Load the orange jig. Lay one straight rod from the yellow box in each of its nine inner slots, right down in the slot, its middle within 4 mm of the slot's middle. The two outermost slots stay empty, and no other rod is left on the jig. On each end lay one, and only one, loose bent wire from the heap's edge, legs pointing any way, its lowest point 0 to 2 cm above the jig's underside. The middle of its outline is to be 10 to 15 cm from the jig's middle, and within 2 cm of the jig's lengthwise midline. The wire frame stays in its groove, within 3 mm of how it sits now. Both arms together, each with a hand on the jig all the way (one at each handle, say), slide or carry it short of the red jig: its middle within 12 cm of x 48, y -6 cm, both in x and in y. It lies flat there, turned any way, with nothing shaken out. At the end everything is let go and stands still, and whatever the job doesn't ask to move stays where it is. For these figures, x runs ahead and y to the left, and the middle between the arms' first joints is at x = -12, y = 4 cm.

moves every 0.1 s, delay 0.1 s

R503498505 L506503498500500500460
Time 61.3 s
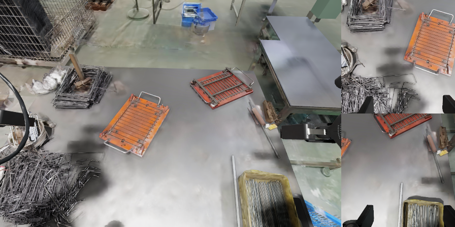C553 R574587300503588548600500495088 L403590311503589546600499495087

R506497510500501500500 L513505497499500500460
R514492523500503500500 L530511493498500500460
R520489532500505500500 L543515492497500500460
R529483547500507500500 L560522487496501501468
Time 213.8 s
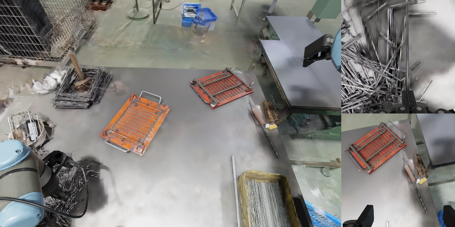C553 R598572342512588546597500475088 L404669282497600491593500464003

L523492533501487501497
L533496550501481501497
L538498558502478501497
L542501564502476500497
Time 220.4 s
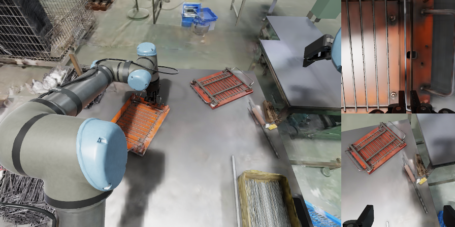C553 R598572342512588546597500475088 L477676397500600500542500591010

hold
R494504500500498500460 L498496505500500500519
R487509500500496501460 L495492509500500500519
R470520500500490501460 L489487520500500497519
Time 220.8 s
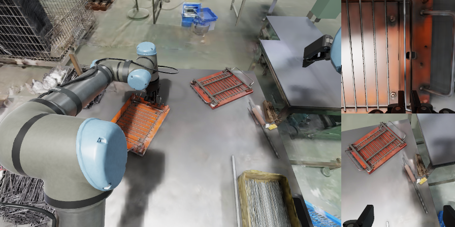C553 R597573342511588546597500477079 L476675398500600500542500591018

R459527500500486502460 L484487528499499493506
R443538500499480502476 L482490536499498482500
R436544501499478503484 L482496537499497473500
R430548500499476503500 L483501533500497470500
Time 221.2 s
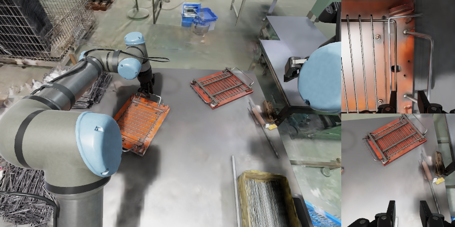C553 R582584342501589546600502495033 L471670408514599500540494592030

R430548500499476504500 L485501531500498473500
R430547499499476503500 L490502521500499482500
R430547500499476503500 L494502514499499488500
R430549500499476503500 L498502505499499495500
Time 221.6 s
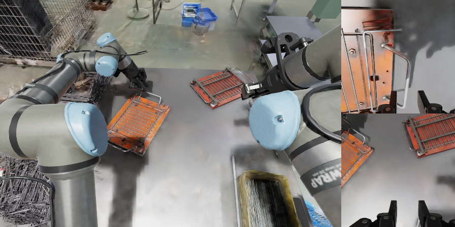C553 R556601341483589543597506525031 L466670418543590502534482592030

R430549500499475503500 L499502502
R430549499499475503500 L501502500
R430548499499476503500 L501502500
R431549499499476503500 L501502500
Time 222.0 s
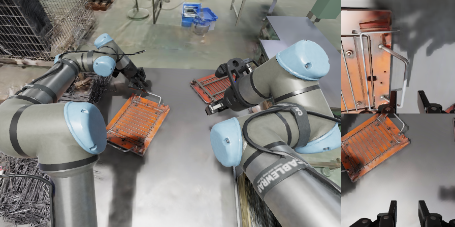C553 R528621341466588533582510556031 L465670419546589502533481593030

R431549499499476503500 L501502500
R431549499499476503500
R430549499499476503500
R430549499499476503500
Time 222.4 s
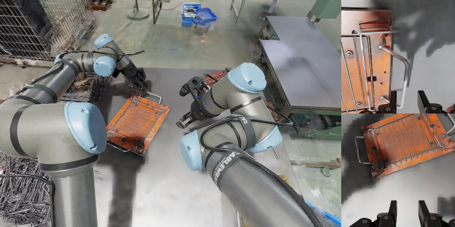C553 R506636340456587522564514576031 L465670419546589502533482593030

R430548499499476503500
R429545498499480503500
R428544497499483502500
R426540496499489502500
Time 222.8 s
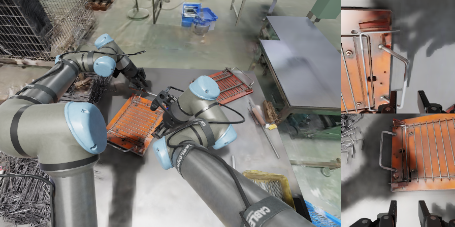C553 R477655338448585506538517591031 L466671419546589501533482593030

R425536496500492501500
R432530496500497501500
R439527496
R458518497
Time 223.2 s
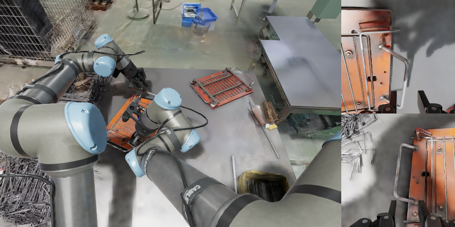C553 R455666337447585502532517593031 L466671419546589501533482593030

R471512498
R488505500
R494503500
hold
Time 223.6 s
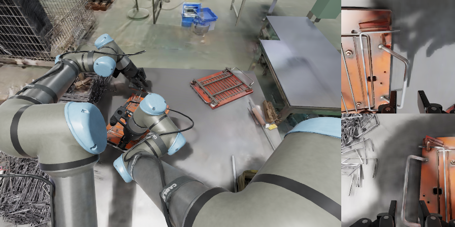C553 R445670336447585502532518593031 L466671419546589501533482593030

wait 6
R497504500 L502505500
R494509501 L505510500
R488517501 L509519501
R485521501 L511524500
R486520500 L510523500
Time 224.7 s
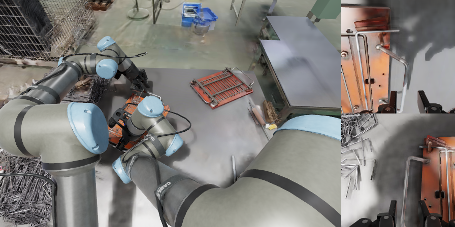C553 R442675336447585502532517593031 L468676420546589502533482593030

R489517500 L508519500
R493511500 L505514500
R495508500 L504511499
R498503500 L502505499
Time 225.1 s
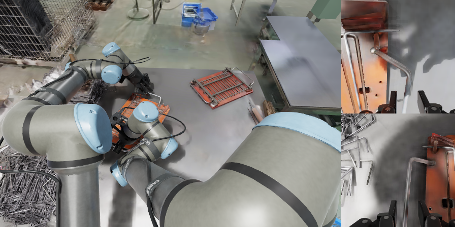C553 R438680336447585502532518593031 L470681420546589502533482593030

L501503499
hold
hold
hold
R500500500500500500483 L500501500500500499484
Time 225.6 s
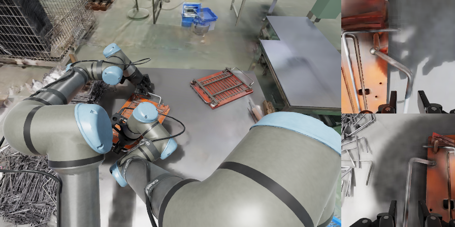C553 R438680336447585502532518593031 L471682419546589501533482593030

R500500500500500500483 L500500500500500499484
R500500500500500500470 L500500500500500500471
R500500500500500500485 L499500500500500500485
R500500500500500500487 L499500500500500500486
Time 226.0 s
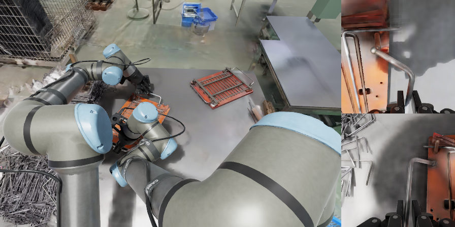C553 R438680336447585503532517593008 L471682419546589501533482593008

R499500498499499500493 L501499501501500500492
R499500498499499500492 L501499501501500500492
R499500498499499500492 L501499501501500500492
R499500498
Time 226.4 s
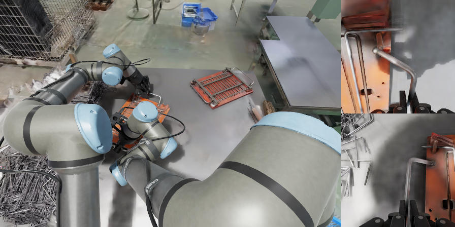C553 R439680337448585502532517593008 L471682419546589501533482593008

R499500498
R499500498
R499500498
R499500498
R499500498
R499495498 L501493501
R499489498 L501488501
R503484496 L505482499
R506479496 L510477498
R521484491 L525481493
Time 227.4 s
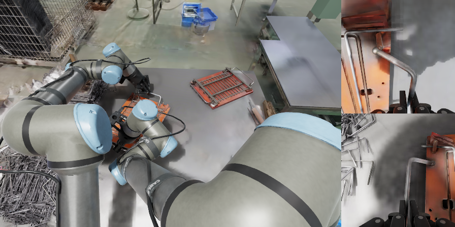C553 R440677336448585502532518593008 L472679418546589501533482593008

R534491487 L537488489
R543496482 L546493485
R543496482 L547493485
R543496482 L547493485
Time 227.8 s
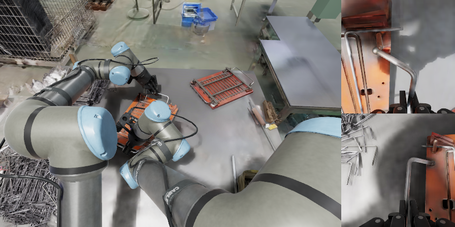C553 R452675332448585502532518593008 L483678414546589501533482593008

R543496483 L547494486
R543496482 L546494485
R543496482 L546494485
R544497481 L547493484
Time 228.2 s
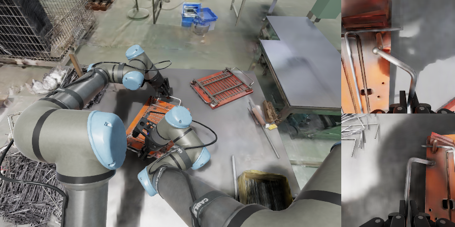C553 R468675326448585502532518593008 L500678409546589501533482593008

R544497482 L547493485
R535499485 L538496488
R527502488 L530499491
R514506493 L517504496
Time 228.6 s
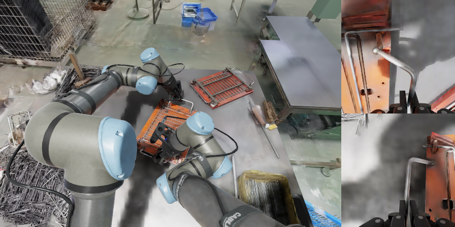C553 R483675321448585502532517593008 L515677404546589501533482593008

R508509495 L511508498
R501509498 L504508501
R500509497 L503507501
R499505498 L502503501
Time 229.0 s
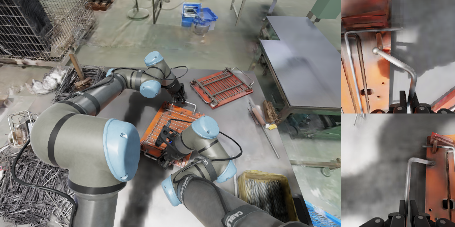C553 R486678320448585502532517593008 L518681402546589501533482593008

R499503498 L502501501
R498502498 L501499501
R498502498 L501500502
R499502498
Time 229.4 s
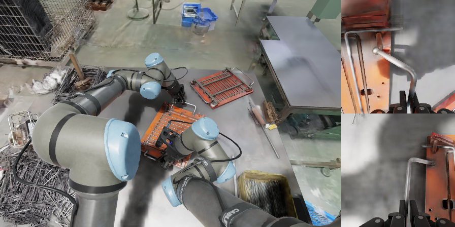C553 R486680320448585502532517593008 L518682402546589501533482593008

R499502498 L501500501
R499501498
R499501497
R499501497
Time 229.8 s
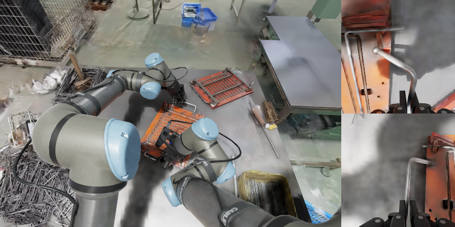C553 R486680320447585502532517593008 L518682403546589502533481593008

R499501497
R499501497
R499501497
R499501497
R499501497
R499501497500500500523 L501500501500500500522
R499501497500500500523 L501500501500500500522
R499501497500500500523 L501500501500500500522
R501500499500500500512 L500500500500500499512
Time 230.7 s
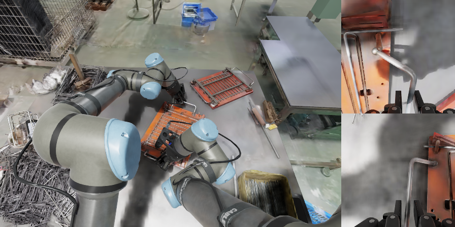C553 R486680319447585502532517593025 L518682403546589502533481593024

hold
hold
hold
hold
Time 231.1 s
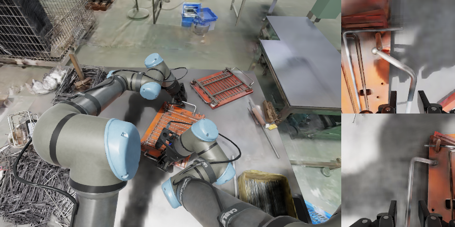C553 R486681319447585502532517593031 L519682403547588502533481593030

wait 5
R503495500 L498494499
R506491500 L495489499
R512480500 L490479499
R515474500 L486472500
R515466500 L486466500
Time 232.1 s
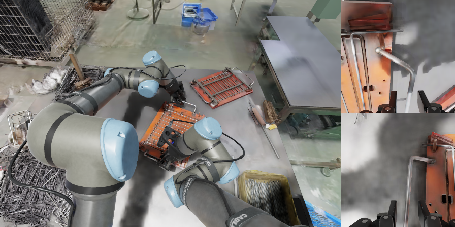C553 R489676319448585502532517593031 L516678403547588502533481593030

R514466499 L488464500
R509457499 L492456500
R506450500 L494447501
R501447501 L498445501
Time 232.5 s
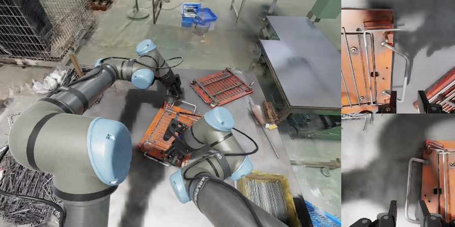C553 R494663319448585502532517593031 L512664402547589501533482593030

R501451501 L500449501
R500465500 L501463501
R500476500 L501475501
R499490500 L501489500
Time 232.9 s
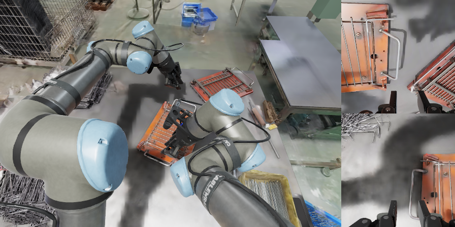C553 R494646319448585502532517593031 L511648402547588501533481593030

R499495501 L501494500
L501497500
hold
hold
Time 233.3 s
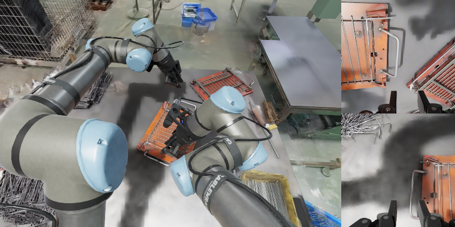C553 R494645319448585503532517593031 L511647402547588501533481593030

hold
hold
hold
hold
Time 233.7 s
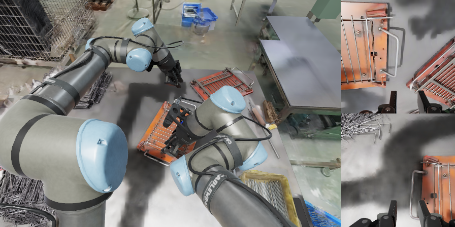C553 R494645319447585503532517593031 L512646402547588502532481593030

hold
hold
hold
hold
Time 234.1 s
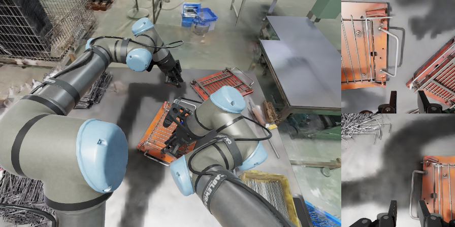C553 R494645319447585502532517593031 L512646402547588502532481593030

hold
hold
hold
hold
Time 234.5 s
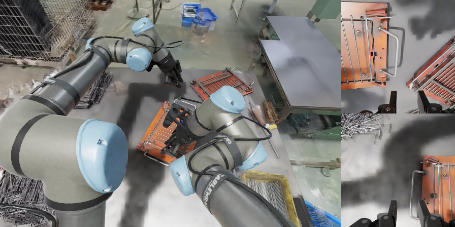C553 R494645319447585502532517593031 L512646402547588502532481593030

done
